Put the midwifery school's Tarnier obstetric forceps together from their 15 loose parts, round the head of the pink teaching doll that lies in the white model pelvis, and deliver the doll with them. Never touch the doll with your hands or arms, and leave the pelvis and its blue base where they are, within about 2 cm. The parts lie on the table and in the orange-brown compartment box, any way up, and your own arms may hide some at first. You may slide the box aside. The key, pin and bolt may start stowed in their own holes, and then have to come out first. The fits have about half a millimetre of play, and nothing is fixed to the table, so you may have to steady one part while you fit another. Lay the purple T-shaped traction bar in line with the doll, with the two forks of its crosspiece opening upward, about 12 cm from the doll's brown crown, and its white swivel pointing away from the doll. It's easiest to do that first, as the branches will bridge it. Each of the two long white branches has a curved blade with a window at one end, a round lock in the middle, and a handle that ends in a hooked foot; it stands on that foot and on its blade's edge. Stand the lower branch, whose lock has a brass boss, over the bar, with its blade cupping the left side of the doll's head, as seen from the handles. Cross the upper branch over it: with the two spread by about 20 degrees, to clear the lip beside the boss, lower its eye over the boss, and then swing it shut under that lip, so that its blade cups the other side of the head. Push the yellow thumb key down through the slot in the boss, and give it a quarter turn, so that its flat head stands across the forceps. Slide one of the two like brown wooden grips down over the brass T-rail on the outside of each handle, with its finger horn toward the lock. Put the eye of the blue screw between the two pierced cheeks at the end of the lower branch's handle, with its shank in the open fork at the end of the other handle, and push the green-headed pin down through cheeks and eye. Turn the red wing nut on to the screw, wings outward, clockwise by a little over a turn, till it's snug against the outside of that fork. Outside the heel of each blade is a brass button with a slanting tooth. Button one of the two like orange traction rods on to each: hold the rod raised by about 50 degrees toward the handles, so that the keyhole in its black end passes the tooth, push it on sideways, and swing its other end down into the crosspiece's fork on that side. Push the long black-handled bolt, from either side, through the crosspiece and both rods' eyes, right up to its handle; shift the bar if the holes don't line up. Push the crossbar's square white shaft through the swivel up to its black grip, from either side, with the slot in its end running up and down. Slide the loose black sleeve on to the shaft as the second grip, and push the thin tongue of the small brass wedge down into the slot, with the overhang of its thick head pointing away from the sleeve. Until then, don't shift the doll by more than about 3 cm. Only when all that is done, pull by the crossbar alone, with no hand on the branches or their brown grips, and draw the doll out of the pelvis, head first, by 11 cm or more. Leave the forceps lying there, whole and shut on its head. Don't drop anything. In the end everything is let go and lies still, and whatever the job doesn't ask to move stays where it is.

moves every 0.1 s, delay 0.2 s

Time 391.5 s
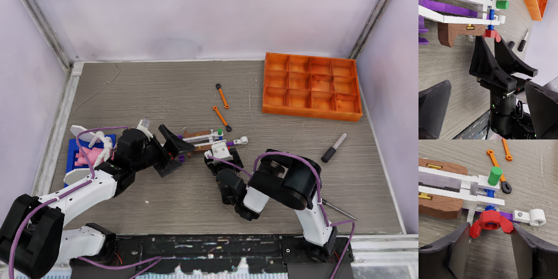C561 R508730370484512598595473519050 L482712357565550558549415519089

R499501505
R499502503
R499502502
R499502501
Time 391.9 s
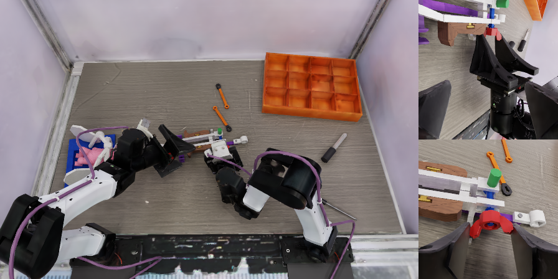C561 R508729371484511598595474518050 L482712357565550558549415519089

hold
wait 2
R500501501498501507490
R500500501496501515490
R501500501495502521490
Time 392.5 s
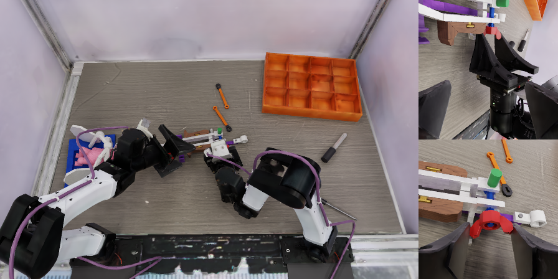C561 R507730371484512598595473518050 L482712357565550558549415519089

R500499501494502525490
R500498499493501527490
R501498498493501528490
R502499497493501528490
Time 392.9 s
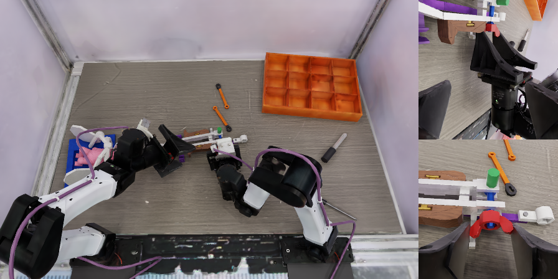C561 R507730373484512598598490517050 L482712357565550558549415519089

R502499497493501528490
R502498496493501528490
R502498496494500529490
R503498496494500529490
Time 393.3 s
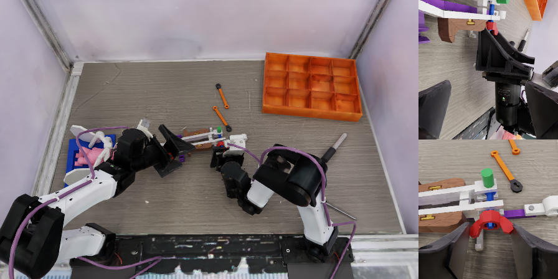C561 R508730373483514598598515515050 L482712357565550558549415519089

R502498496494499529490
R502498496494499529490
R502498496494499529490
R502498495496499522490
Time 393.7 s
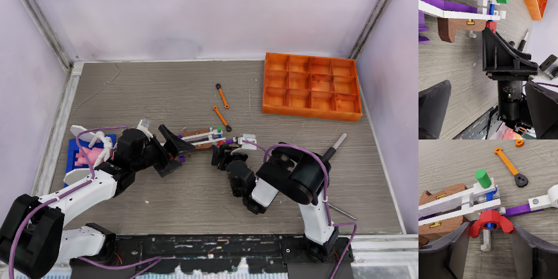C561 R508730374479515597590542513050 L482712357565550558549415519089

R501499495497499515490
R500499495499500509490
R501499496499500506490
R502499496500500505490
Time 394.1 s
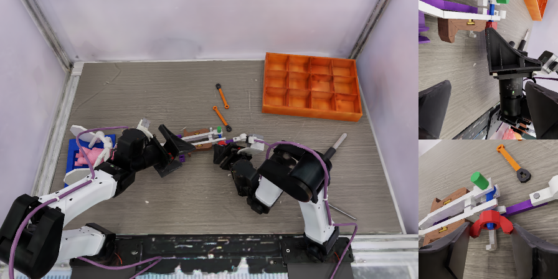C561 R509729374477515596582556511050 L482712357565550558549415519089

R502499496500500504490
R502499496
R501500498
hold
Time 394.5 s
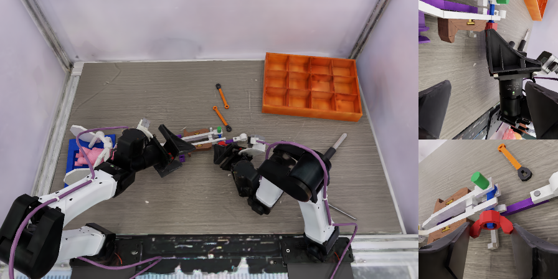C561 R509729373476514596580559511050 L482712357565550558549415519089

hold
hold
hold
R500500499500500499514 L503497503501503501500
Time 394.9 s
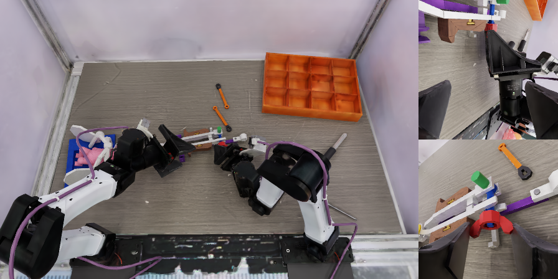C561 R509729373476514596579560511050 L482712357565550558549415519089

R500500499500500499512 L506495505502505502500
R501500500500500499512 L514488513505512505500
R502502500 L521484517507518507500
R502502497 L526483521509523508500
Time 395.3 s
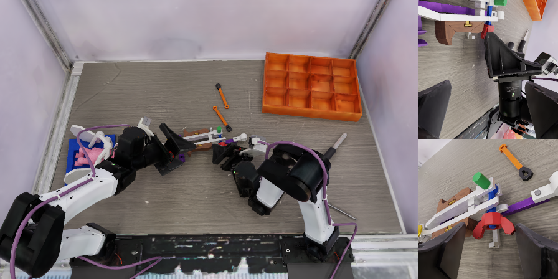C561 R509728373476513596579561512061 L483710359565549557550415516089

R502502494 L528485520510525508500
R504500485 L527492517511527508500
R505497478 L527496516511528508500
R502488473499501498500 L527501515512529507500
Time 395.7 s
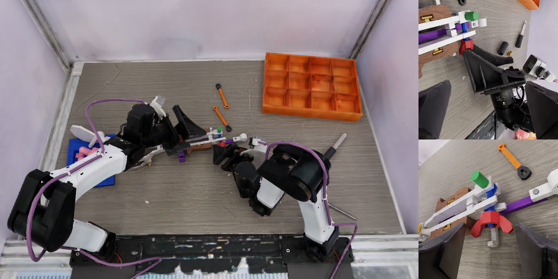C561 R510729372476514596579560511061 L491704368572548551556417499089

R499478474500502497500 L528504516513529507500
R495470492499503493500 L528510516513529505500
R494473507497504487500 L528514516514529504500
R497475517494505481500 L528521515514529503500
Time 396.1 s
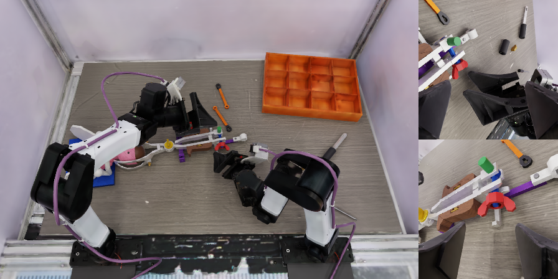C561 R508723364474513596579559513061 L500703379580547538558424472089

R497475518493504477500 L527525513515529502500
R503489511491504471500 L526529512515529500500
R508504506489505468500 L526531512516529499500
R511517501489504471500 L519523504512523498500
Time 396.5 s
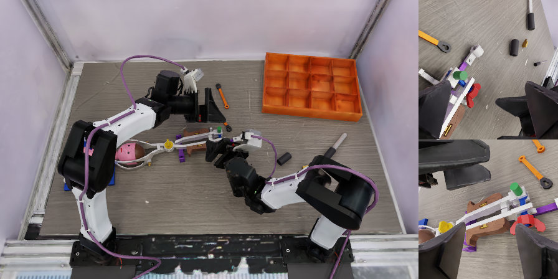C561 R503709369478515596584553511061 L508710388586545525551431448089

R510526497489504470500 L512512496507516498500
R508528495490504469500 L506501488503510498500
R504527494491503468500 L505494489502507498500
R502526491491502467500 L505495490501506498500
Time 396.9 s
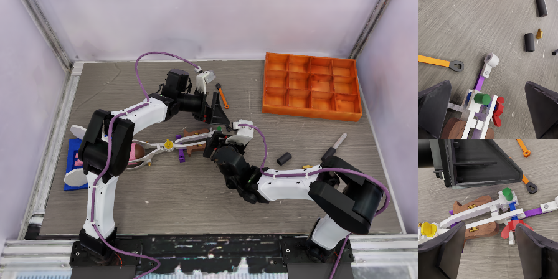C561 R504713370487528595594533504061 L511718391589543516542437435089

R506524490492502466500 L505495491500505498500
R508520490493503465500 L504495491499504499500
R509516490495502465500 L504496493499503499500
R511513489495502464500 L503497495
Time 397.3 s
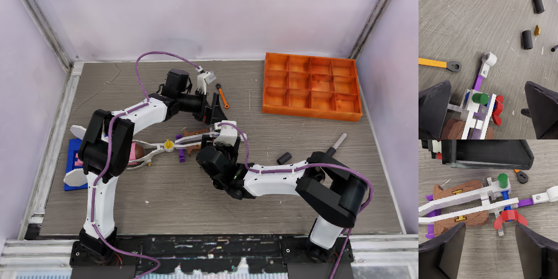C561 R502720369495537593600509502061 L512717390590542514539437433089

R513509488496502464500 L502496498
R513506488497501464500 L500497500
R513502488498501464500 L499497501
R514500488499500463500 L499498501
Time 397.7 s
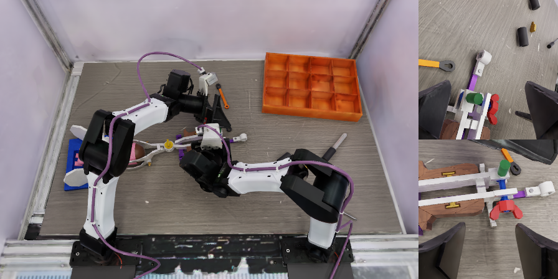C561 R500724366505541591598482503061 L512717388590541511538436433089

R514496488500499463500 L499498501
R514493488500499463500 L499498501
R513489488501498463500 L499498501
R511486490502498463500 L499498501
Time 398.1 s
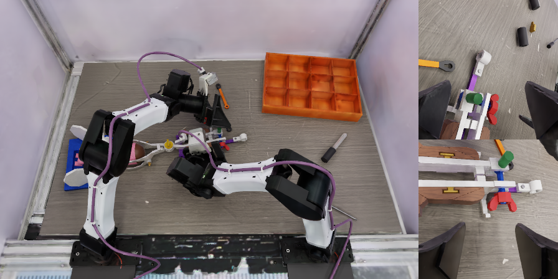C561 R500725363514541590590457506061 L512717388590541511538436433089

R511483489503497463500 L499498501
R510481489503497462500 L499498501
R508486497503496464500 L500498501
R506492505503496465500 L500498501
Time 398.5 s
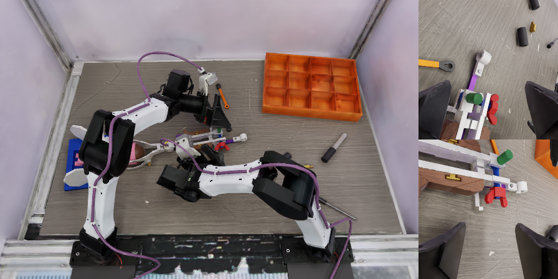C561 R499724360521536591576435509061 L512717388590541511538436433089

R508498511503497473500 L500498500
R508500513504498480500 L500498501
R506497513504499488500
R507497513505501491500
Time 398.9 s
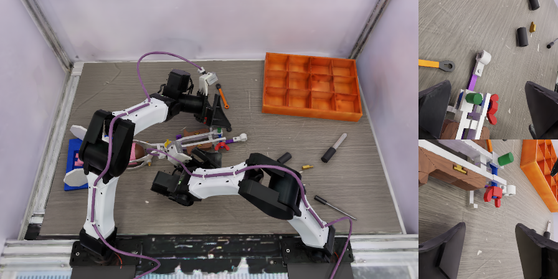C561 R499727361523532592559420513061 L512716388590541511537436433089

R509499512504502492500
R509500511504502492500
R510502510503501492500
R510502509503501492500
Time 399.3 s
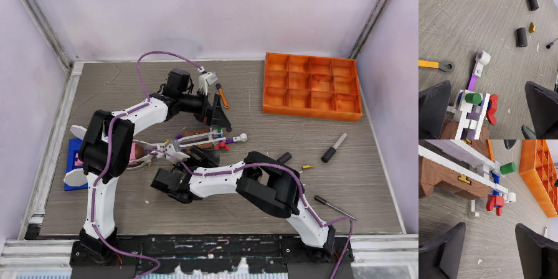C561 R498727364523530593558420512061 L512716388590541511537436433089

R510501508503502492500
R509499506502502493500
R509498503502502493500
R509496502502502493500
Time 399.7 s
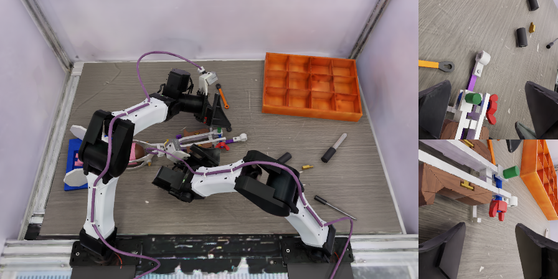C561 R498729366522529593557419512061 L512716388590541511537436433089

R509496502502502493500
R510496502502502493500
R509497502502502493500
R508498501501502494500
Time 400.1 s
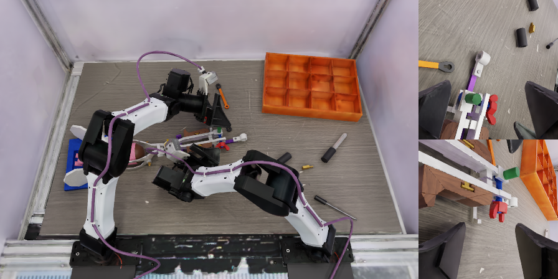C561 R498729366523529593557418511061 L513716388591541512537436433089

R505499500501501496500
R502499499
R500498500
hold
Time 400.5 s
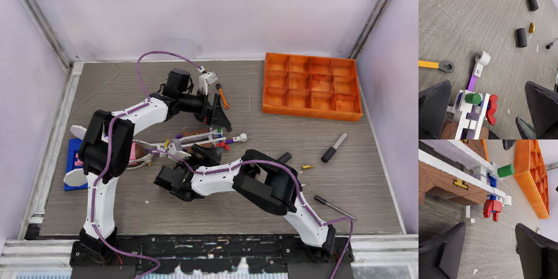C561 R501728367526526593552415509061 L513716388591541512537436433089

hold
hold
hold
R499499500500500501469
R499499500500500501469
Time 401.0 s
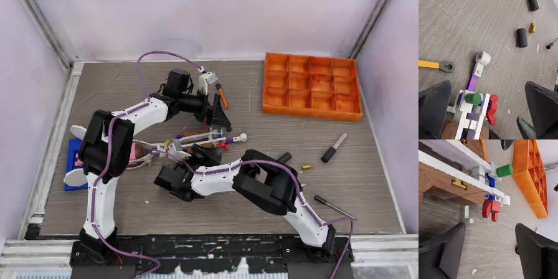C561 R501728367526526593552415509061 L512716388590541512538436433089

R499499500500500501478
hold
hold
hold
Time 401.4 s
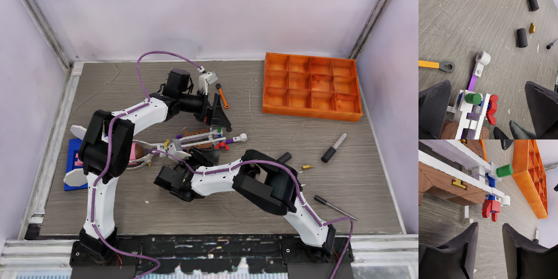C561 R501728367526526593552415509031 L512716388590541512538436433089

hold
R500500504500500498500
R501501507501500496500
R502502510501499494500
R502502509501500494500
R504505509501500495500
R503505509501500496500
R504507509500500497500
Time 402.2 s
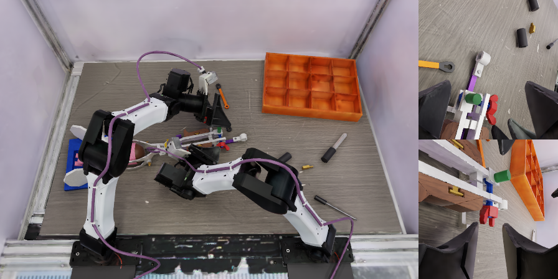C561 R501727369526524593549413509031 L512716388590541512538436433089

R504508507500500497500
R503507505
R502508502
R501508501
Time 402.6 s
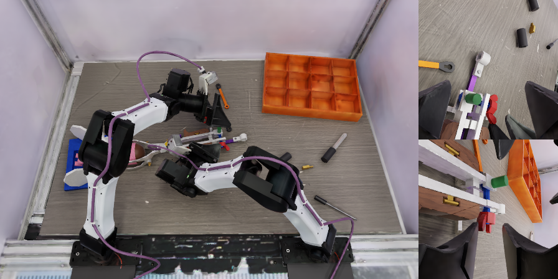C561 R502727371527523593548413508031 L512716388590541512538436433089

R502508500
R502508500
R502508500
R502505500
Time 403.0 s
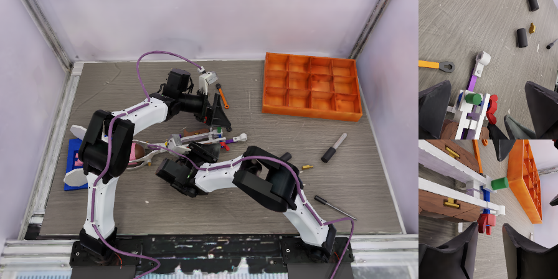C561 R501728372527523594548413508031 L512716388590541512538436433089

R501502500
hold
hold
R500499500500500500469
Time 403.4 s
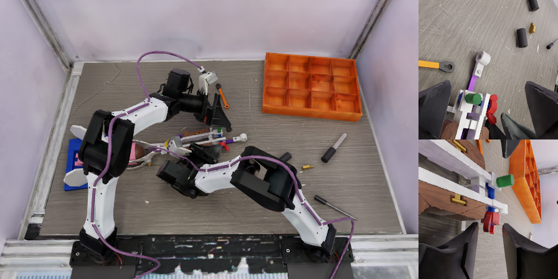C561 R502729372527523593546412509031 L512716388590541512538436433089

R500499500500500500469
R500499500500500500482
hold
R499501500499499501495
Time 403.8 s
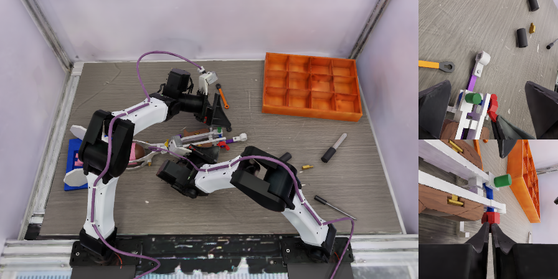C561 R502729372528522594546411507005 L512716388590541512538436433089

R499501500499499501495
hold
hold
R498500500
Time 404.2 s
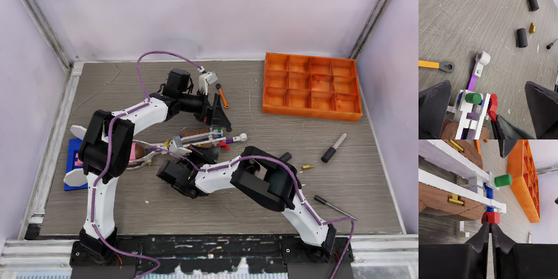C561 R502729372527522594546411508005 L512716388590541512538436433089

hold
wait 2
R500498500499499508495
R502496500498497516495
R503495500496496523495
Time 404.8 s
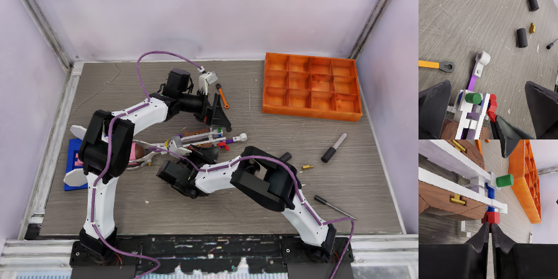C561 R502729372527523594546412508005 L512716388590541512538436433089

R503495501495495528495
R500495503495496531495
R500495504496496532495
R499496503495496532495
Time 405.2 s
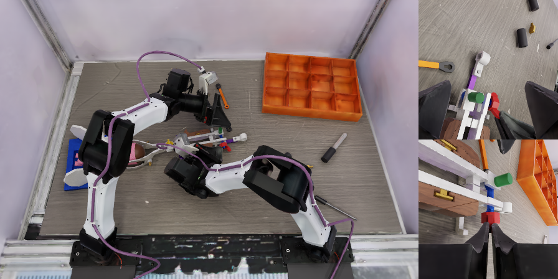C561 R505728371518532593563423514005 L512716388590541512538436433089

R499496503495497532495
R498496502495498532495
R498497502495499532495
R499497502495499532495
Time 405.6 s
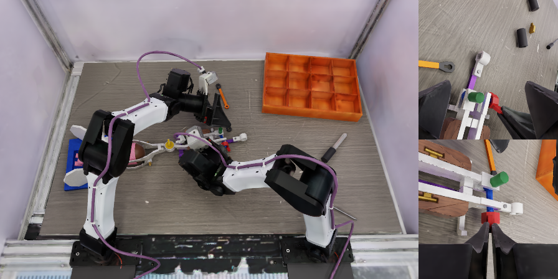C561 R506727372504540592581445520005 L512716388590541512538436433089

R498497502494499531495
R497498502494499531495
R497498502494499531495
R498499502494500532495
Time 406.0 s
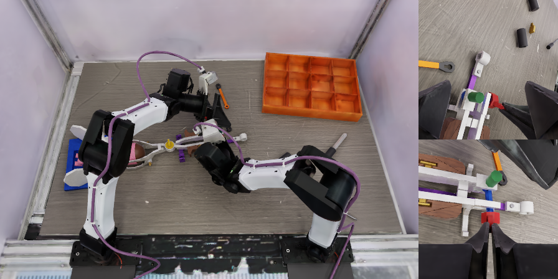C561 R508726372492544589592469523005 L512716388590541512538436433089

R498499502493500533496
R498499502493500533496
R498500501493499532496
R497500501493499531495
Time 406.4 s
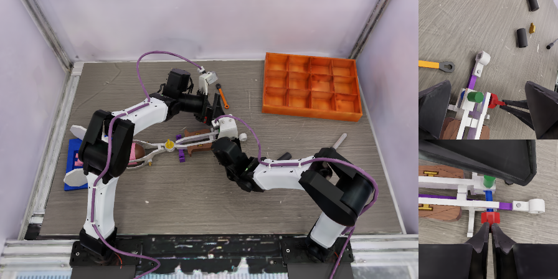C561 R510725373481546587597494524005 L512716388590541512538436433089

R497501500493498531495
R497501500493499531496
R498502500493499532496
R498502499492499531496
